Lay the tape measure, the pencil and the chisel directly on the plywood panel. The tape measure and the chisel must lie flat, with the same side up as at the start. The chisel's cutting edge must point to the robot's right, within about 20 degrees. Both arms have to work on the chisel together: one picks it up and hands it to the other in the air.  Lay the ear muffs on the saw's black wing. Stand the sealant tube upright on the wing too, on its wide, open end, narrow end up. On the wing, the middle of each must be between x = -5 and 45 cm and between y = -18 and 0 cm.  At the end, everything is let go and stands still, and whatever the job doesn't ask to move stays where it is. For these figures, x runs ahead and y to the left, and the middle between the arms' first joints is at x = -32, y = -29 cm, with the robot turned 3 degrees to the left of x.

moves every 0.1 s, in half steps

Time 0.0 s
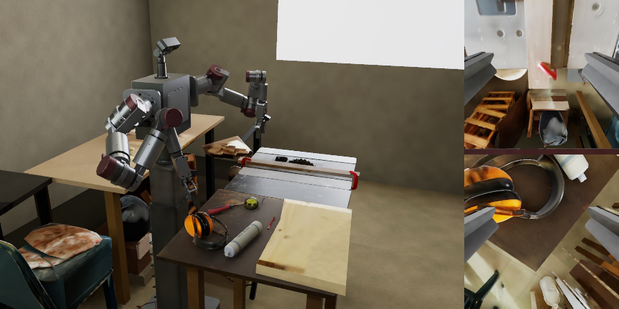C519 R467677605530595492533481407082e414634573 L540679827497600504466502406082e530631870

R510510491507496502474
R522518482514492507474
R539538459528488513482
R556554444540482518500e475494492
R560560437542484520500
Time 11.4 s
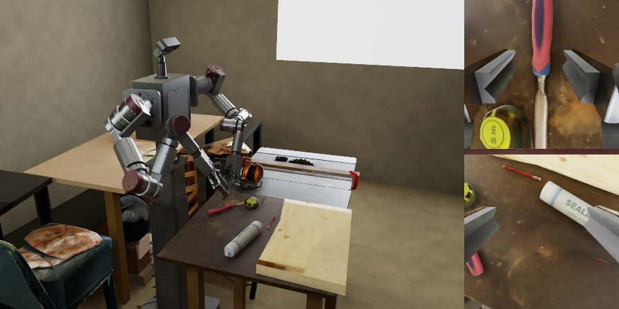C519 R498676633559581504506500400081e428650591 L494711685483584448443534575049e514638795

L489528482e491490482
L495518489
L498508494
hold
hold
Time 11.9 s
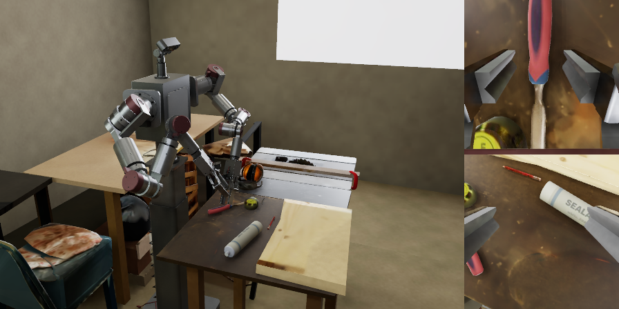C519 R498676633559581504506500400081e428650591 L493714683483584448443534575049e513637793

hold
L499500498
L497502497
L497502497
L499502496
L499502496
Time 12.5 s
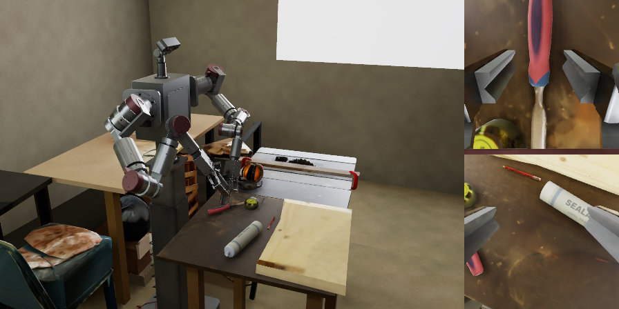C519 R498676633559581504506500400081e428650591 L493715683483584448443534575049e512637792

L499502496e510488499
L499504496e512486499
L501502498
L501502498
L501504498
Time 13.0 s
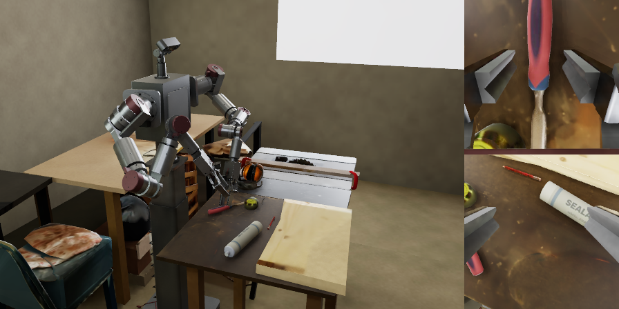C519 R498676633559581504506500400081e428650591 L492715682483584448443534575049e513635791

L499504498
L499504498
L499504498e508490500
L499504498e510488499
L500500500
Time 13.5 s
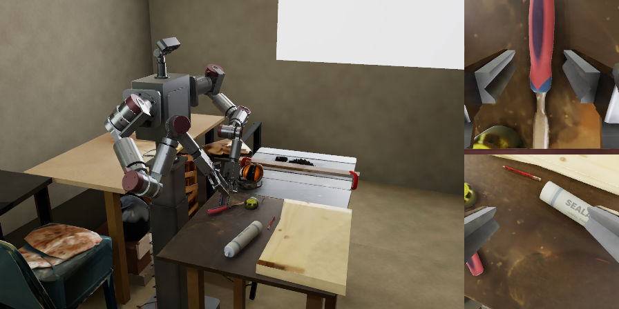C519 R498676633559581504506500400081e428650591 L492716681483584448443534575049e513633790

L500500500
hold
hold
L500498500500500500460
L501498502500500500460
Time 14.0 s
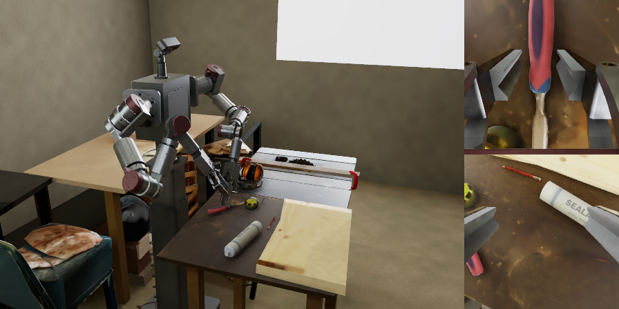C519 R498676633559581504506500400081e428650591 L492716681483584448443534575030e513633790

L502500501500500500464
L502500499500500500478
L500498500500500500478
L498498501500500500478
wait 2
L502492499
L500482500
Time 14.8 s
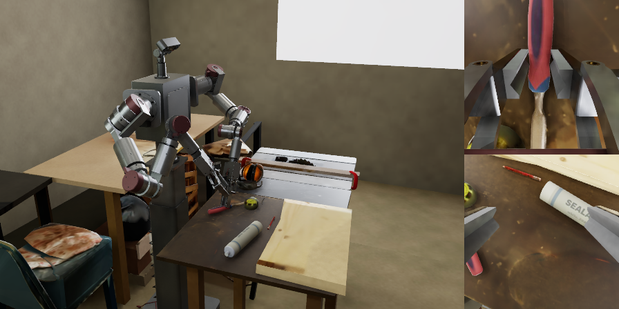C519 R498676633559581504506500400081e429650591 L492715682483584449443534575023e514632790

R498502517501498502473 L504462501498508492490
R497504534503496505473 L511444501498514486490
R493506568507492511480 L525426500497524472490
R488510596508488516500 L532414498494534460490
R488512621509484518500e577492565 L546420500496540453490e526424489
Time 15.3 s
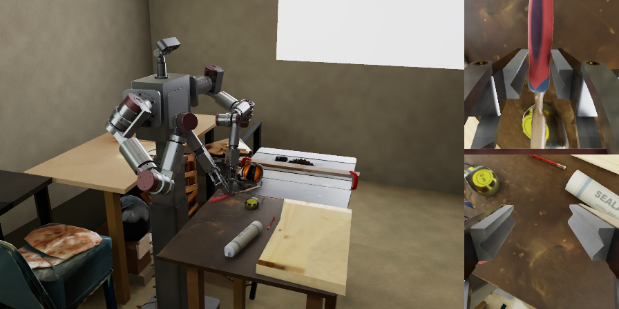C519 R495679649550586511512506401055e438651601 L496699682491586449470546584023e519622789

R487512632511482520500e570490569 L554426502499544449490e522420490
R489508623510482516500 L559446503500540452490
R486512613510484516500 L558464501500536459490
R490508581507488511500 L544484501501524473490
R493504552506492507500 L533496502502514483490
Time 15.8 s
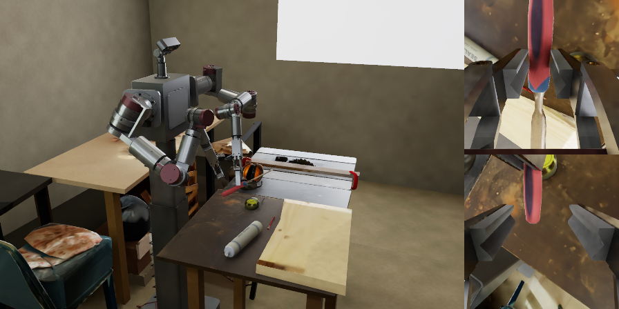C519 R492682675535591523523516404055e450651616 L509689683506587450516548586023e522610788

R496502524 L516500500502508491490
R500500506 L504500499
hold
hold
hold
R503512505
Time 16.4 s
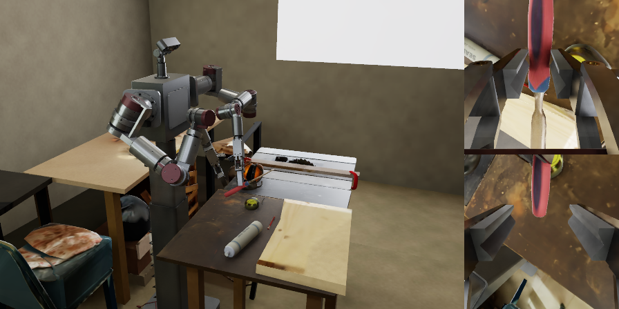C519 R492682677534591525523517404055e450651617 L511690683507587451519547586023e522610788

R509524510
R516548514
R522566519
R521564517
R517556516
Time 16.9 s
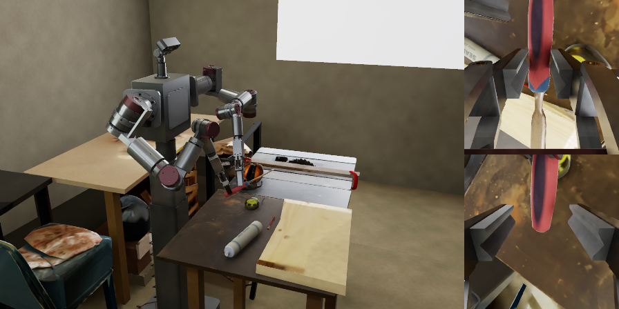C519 R498695681534591525524517404055e445656617 L511690683507587451519547586023e522610788

R511536510
R505520505
R502508501500502500460
R498502501500502500460
R498500501500500500460
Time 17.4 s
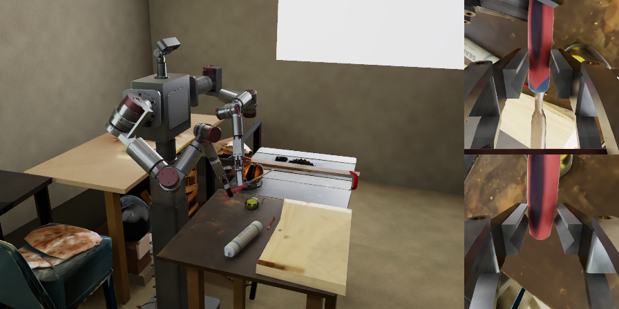C519 R499699682534591524523517404027e443657617 L511690684507587451519547586023e522610788

R500500500500500500474
R500500500500500500473
R500500500500500500473
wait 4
L500500500500500500528
R501502498499500502490 L501500502500500500528
L501498502500498500522
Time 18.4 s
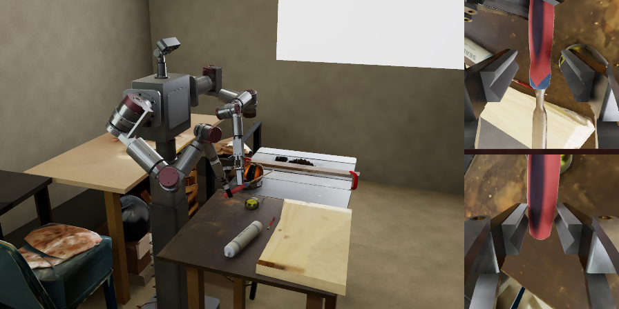C519 R498700682533591524522517404027e443657617 L511689683507587451519547586047e523609788

L502498499500498500505
L500488506
L497480513
R510500491502508501490 L504464530
R518500481505516503490 L508450547
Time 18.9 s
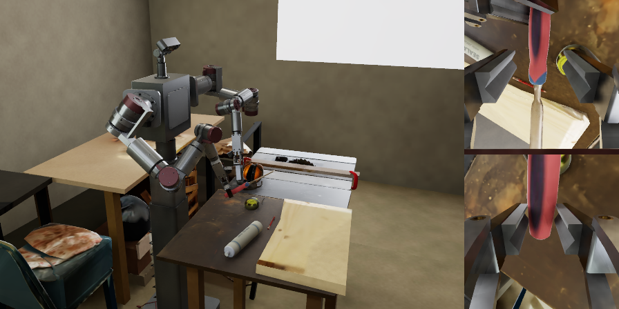C519 R500699681534591524519518404027e443657617 L510684688507587451519547586049e526607792

R535500460508532506490 L524456574505500497500
R549500442511548510490 L535466592509498496500
R560500430515558509490 L547478610511496495500
R567500425517562510490 L556488620511496495500
R566502421517564510490 L560492625513496495500
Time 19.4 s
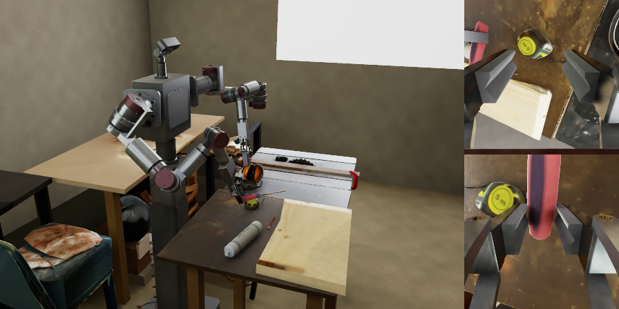C519 R514699664537591518469531410027e443656615 L519677715511591459520538590049e537602809

R568500420517564508490 L558492625513496495500
R568500422519564508490 L555492624513496495500
R569498424520564505490 L557492624513496495500
R568498422520562505490 L558492625511494495500
R568498422519562503490 L558492625511494495500
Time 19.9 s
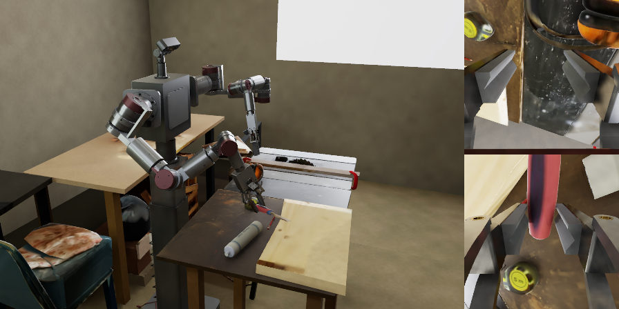C519 R533700643540591511422541452027e446653616 L533676748516594471520526594049e543599831

R569498424521564503490 L553492616511496495500
R569498424521562503490 L547494608511496495500e499516577
R568498426521560501490 L534496576507496496500e497520552
R568498426522560498490 L519500549504496499500
R555510440518548499490 L510500524
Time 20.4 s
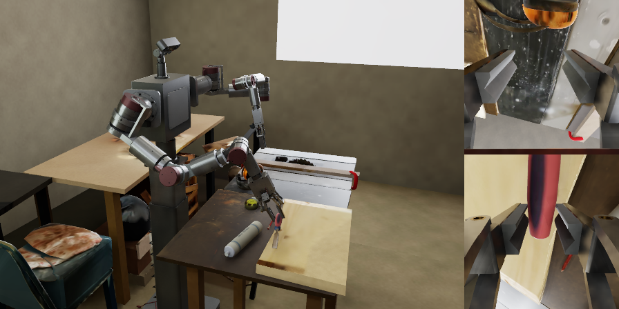C519 R550700622544590505411544511027e452648616 L542674768520595477519519596049e543601847

R542522456515538500490 L504500507
R524532475508522500490
R510536489502508499490
R501528498e497508513 Le500514494
R500518500e500506515 Le500516494
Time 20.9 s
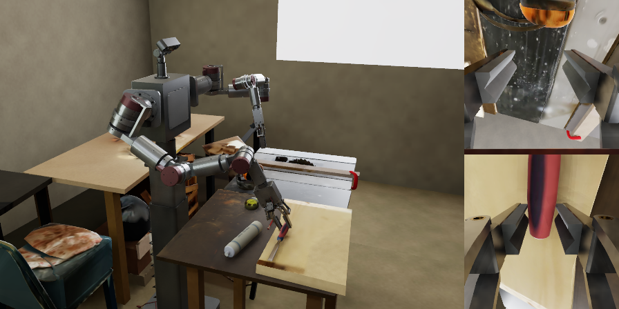C519 R556706617546589502414543527027e454646618 L542674769520595477519519596049e543602848

R499510502501500502515
R499502502500500500515
R499500502500500500513
hold
hold
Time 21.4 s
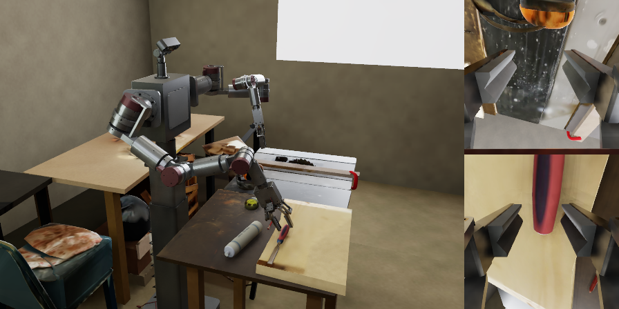C519 R556707617546589503414543527040e454647619 L542674769520595477519519596049e543602847

hold
hold
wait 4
R496492499
R491482498
R491472504503500505500
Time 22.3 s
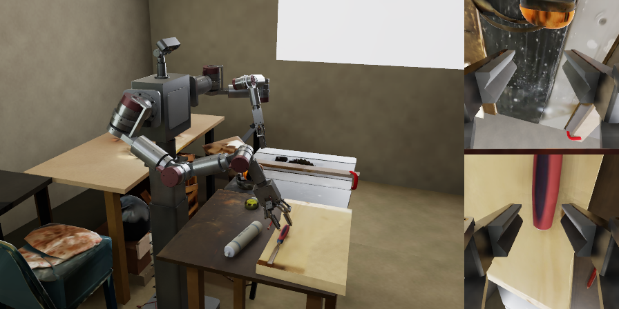C519 R554705618544590503413542527040e455645619 L542674769520595477519519596049e543603847

R488466511507500511500
R495464528513498519496
R498468540517498526500
R494470557522498519500
R483478571525496510500
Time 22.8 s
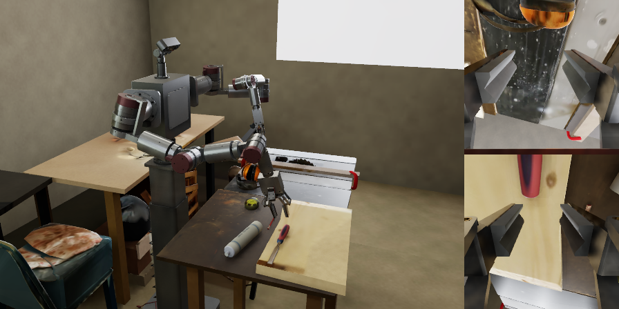C519 R551698628529594518407522531038e463633620 L542674769520595477519519596049e543603847

R463494563522496496500
R448498555519498487500
R448512536512498489500
R460512523506498492500e456558514
R480508511e479526514
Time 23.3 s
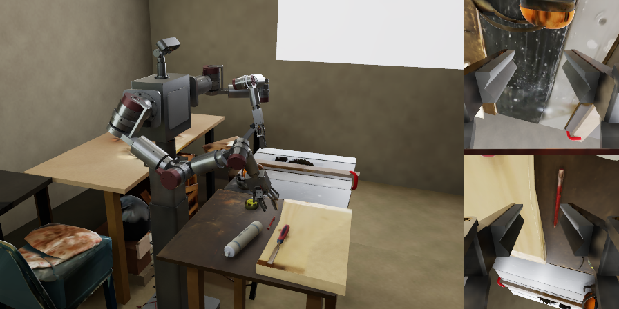C519 R542697639536589530409526532038e454647621 L542674769520595477519519596049e543603847

R493506506
hold
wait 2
R499514504500500508500
R501528510500500516500
R506546521500500523500
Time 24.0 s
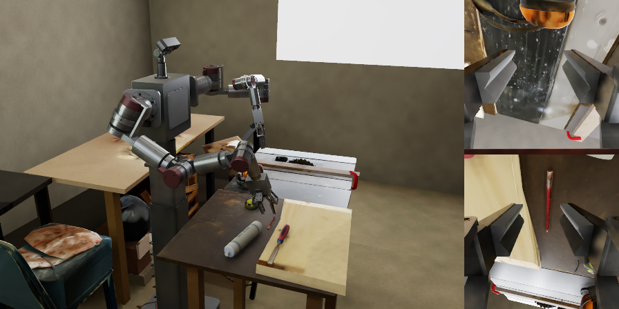C519 R540703641527591530407517532038e456644622 L542674769520595477519519596049e543603847

R510564529501500527500
R511558526501500518487
R514548521500500508487
R512532513501500502491
R504518509
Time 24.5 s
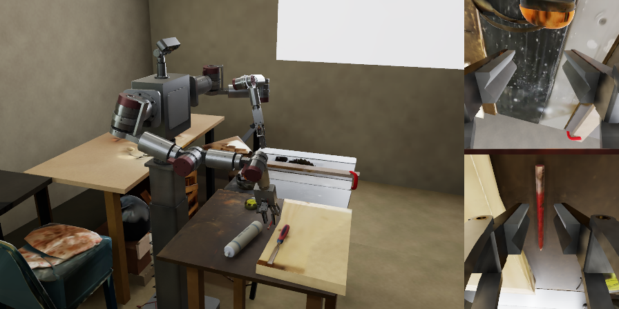C519 R542717646516594531406506532025e464634625 L542674769520595477519519596049e543603847

R505506503
hold
hold
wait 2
R501502502
R501502502498500501500
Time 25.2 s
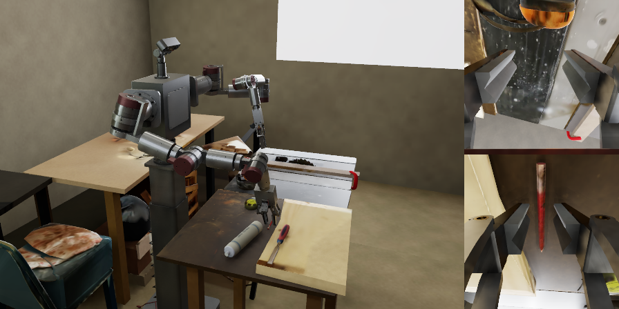C519 R543718646516594531406506532025e464633625 L542674769520595477519519596049e543603847

R501502502
hold
R501504502
R501506502
R501506502
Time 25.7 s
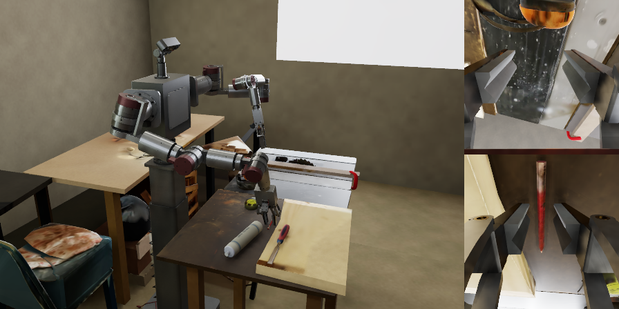C519 R543718646516594530406506532025e464633626 L542674769520595477519519596049e543603847

R500500500
R500500500
hold
hold
R500500500500500500475
R500498500500500500475
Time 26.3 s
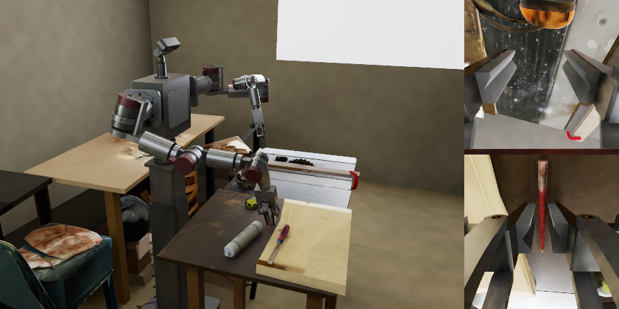C519 R543718647516594530406506532010e465633626 L542674769520595477519519596049e543603847

R500500500500500500487
R500502500500500500495
R500500500500500500495
R500500500500500500495
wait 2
R500490500
R500482500
R501466496499502498495
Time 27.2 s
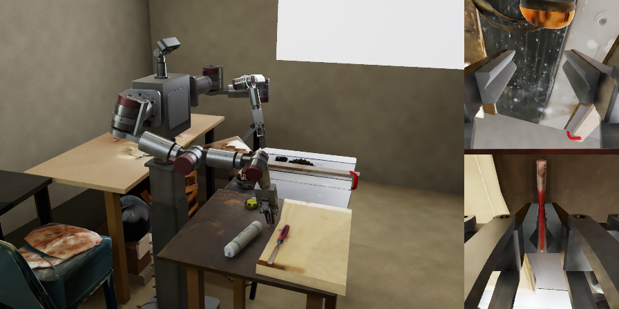C519 R543715646517594530406507532006e464633626 L542674769520595477519519596049e543603847

R502454491498504499495
R505462488
R503474489498502499495
R502486493
hold
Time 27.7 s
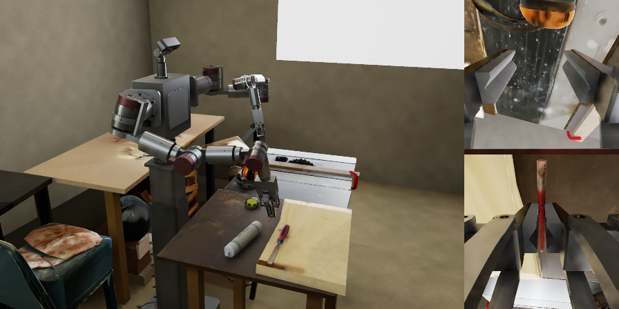C519 R544707645519594528406508534006e464634626 L542674769520595477519519596049e543603847

hold
hold
R503488489497504497495
R506476476493508496495
R512458449487516491495
R518440427484522486495
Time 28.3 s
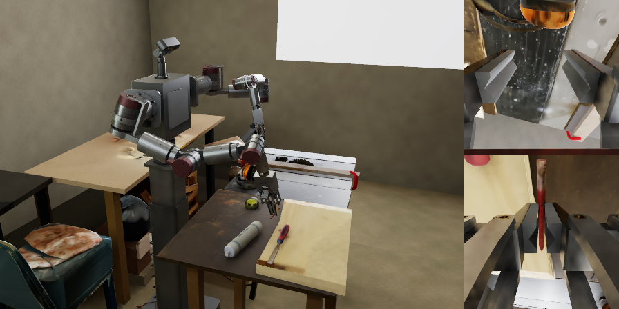C519 R546700637526595520411516542006e462636625 L542674769520595477519519596049e543603847

R523446405483526482495
R525456390482530480495
R528478377482530478495
R530498370481528476495
R528514371483528475495
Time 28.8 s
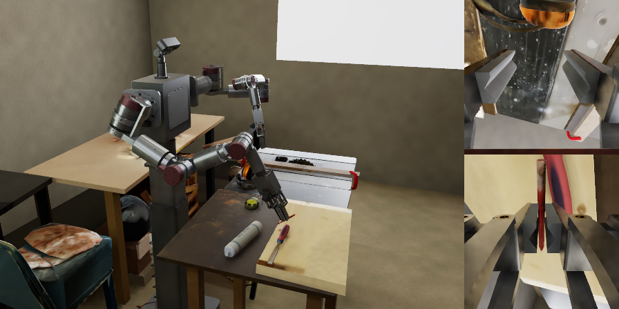C519 R554693607547588495430541559006e456644618 L542674769520595477519519596049e543603847

R525524374485528475495
R518542396488524478495
R514556418492518484495
R506556451496510491495
R500548477498504494495
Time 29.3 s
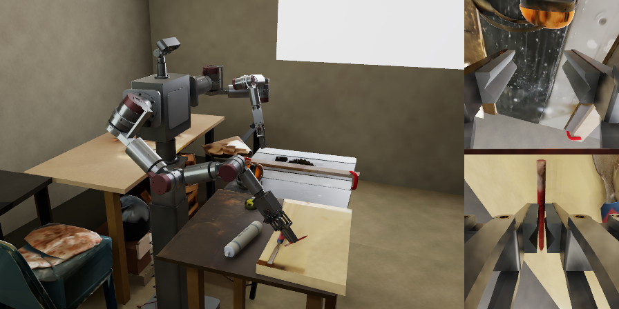C519 R559703586559578479449556565006e446652615 L542674769520595477519519596049e543603847

R500532492
R498518499
R500506500500500500515
R500502500501500502515
R500500500500500500511
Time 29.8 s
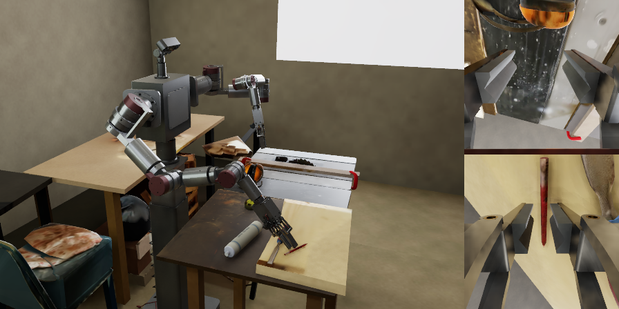C519 R558708585559578479449555566018e445653615 L542674769520595477519519596049e543603847

hold
hold
hold
hold
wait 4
R493492506
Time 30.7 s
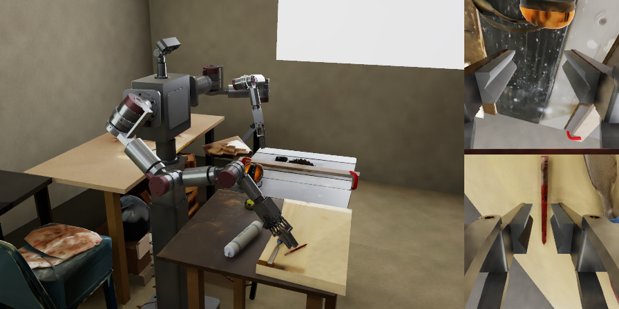C519 R558707585559578479450556566019e445654615 L542674769520595477519519596049e543603847

R486482510501498502500
R476470533503494505540
R467460554506490509540
R462458582510484514540
R463456603514480515533
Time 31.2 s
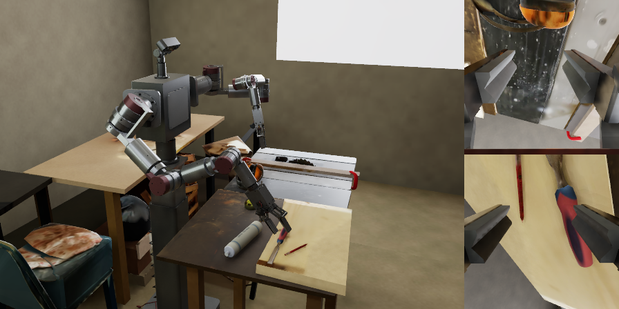C519 R550699599553584489439547564067e445653616 L542674769520595477519519596049e543603847

R464460617516476514521
R460472622517474516510
R460484624518474514500
R461494626518476514500
R459498627520474511500
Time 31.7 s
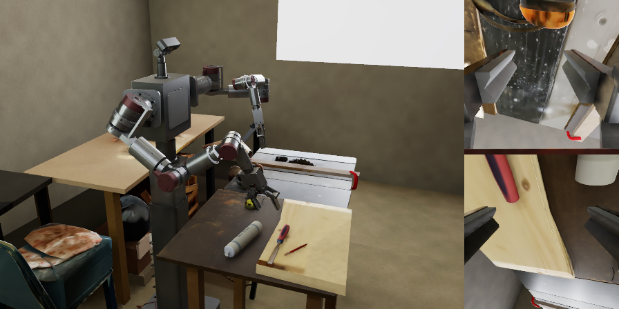C519 R539694631541590514420528554081e450651622 L542674769520595477519519596049e543603847

R457498629521474511500
R458508625521474511500
R460514624521474509500
R458528623520476507500
R457540621522474507500
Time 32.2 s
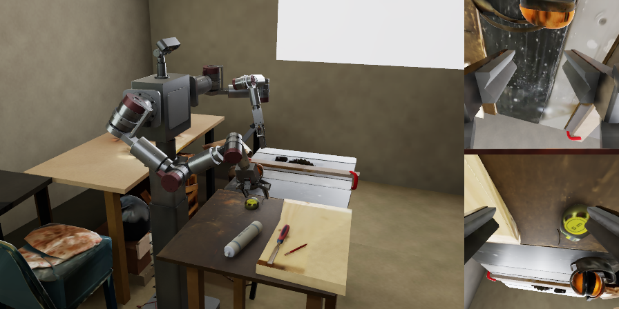C519 R529697664527587540408512536081e450653631 L542674769520595477519519596049e543603847

R460546608522476507500
R465546596520480505500
R475534569513486503500
R483520544509492502500
R491510521504496501500
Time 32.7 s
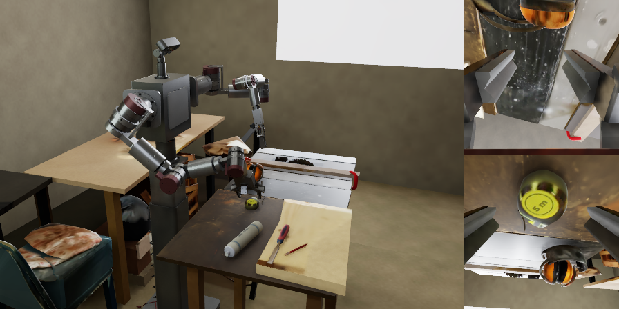C519 R522706682518582554403506524081e446657637 L542674769520595477519519596049e543603847

R498504507
hold
hold
hold
R501508504501500496500
R502514508500500492500
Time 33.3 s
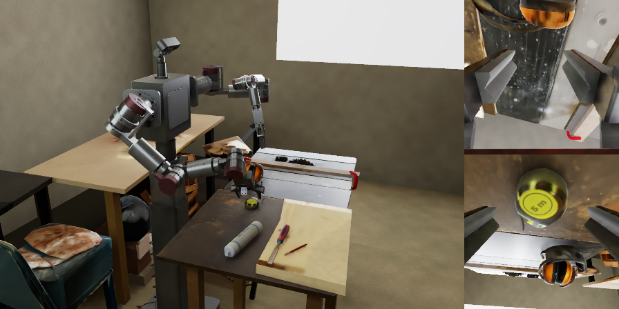C519 R522707683520581555403507524081e445658637 L542674769520595477519519596049e543603847

R502528516500500492500
R507540525498500494500
R507540527
R507536525
R505526519
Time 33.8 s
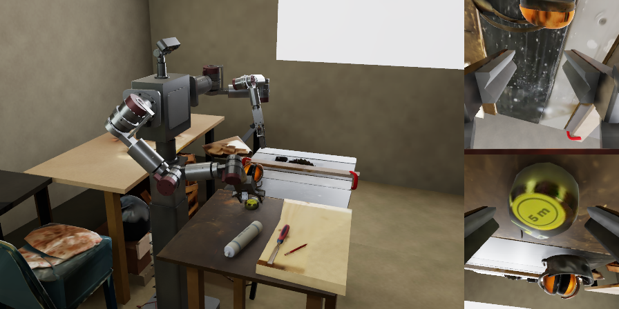C519 R525715689523581555404511524081e442660640 L542674769520595477519519596049e543603847

R503516512
R502506506500500500460
R501500502500500500460
R500500500500500500460
R500500500500500500460
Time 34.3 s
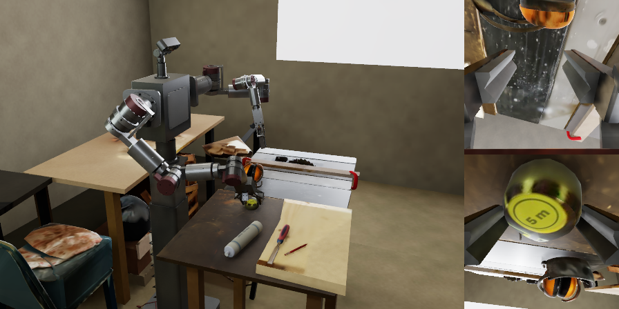C519 R525717690523581555404511524065e442660641 L542674769520595477519519596049e543603847

R500500500500500500460
R500500500500500500460
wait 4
R501492498
R503482497
R516464483498508501490
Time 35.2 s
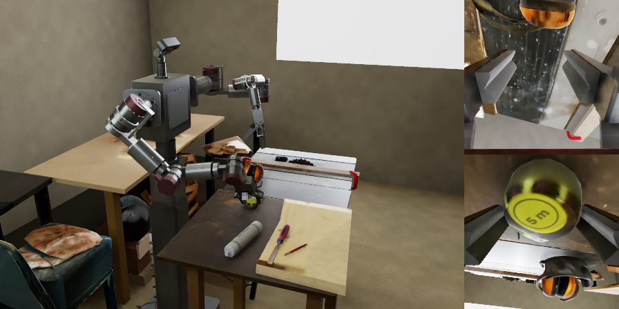C519 R524715690522581554404510525065e443659641 L542674769520595477519519596049e543603847

R527448470496516501490
R550448448494528502490
R570454428495538503490
R582466412494544502490
R589476406494548500490
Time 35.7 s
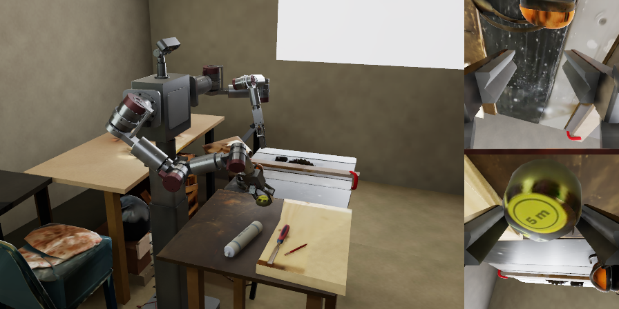C519 R541704672536584540417510554065e449654639 L542674769520595477519519596049e543603847

R591486404496550499490
R592490401499550498490
R591490404500548494490
R587488405502546491490
R571500424502538493490
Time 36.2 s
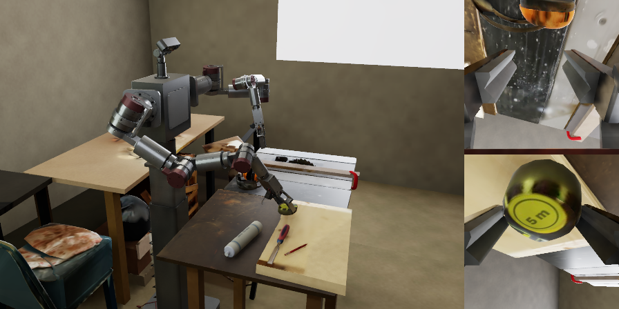C519 R564703648553582520450511586065e455648636 L542674769520595477519519596049e543603847

R557512440503530495490
R534522464501516496490
R516530481499506498490
R505526495
R501514498
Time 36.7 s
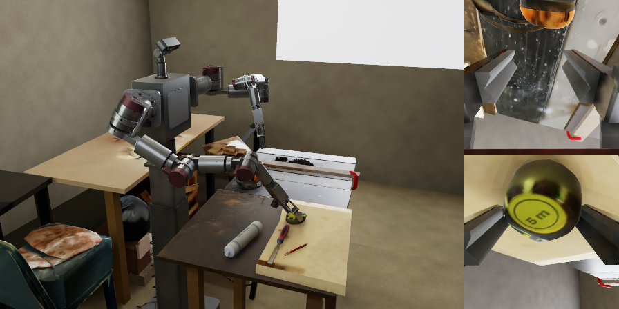C519 R570709641557581515460511591065e456646634 L542674769520595477519519596049e543603847

R501504498499500498518
R500500500500500500518
R500500500500500500516
R502498499500500500505
hold
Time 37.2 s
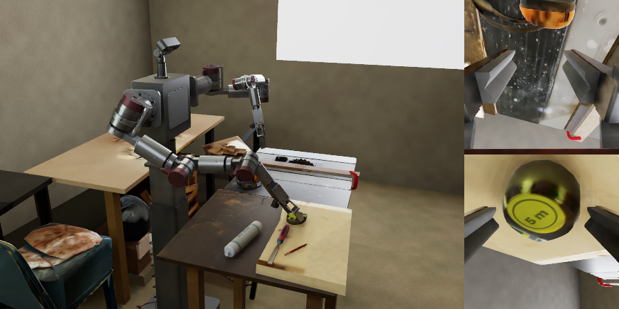C519 R570709641557581515460512591081e456647634 L542674769520595477519519596049e543603847

hold
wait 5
R493492498
R487484497
R470476487498498501500
R454470481499494502500
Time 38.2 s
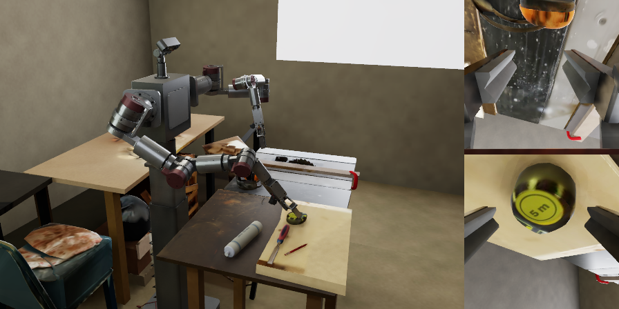C519 R566704639557581515458512590081e454648633 L542674769520595477519519596049e543603847

R433476464496488509500
R418482449493482512500
R409490435493478514500
R401498429494474516500
R400500425494472518500
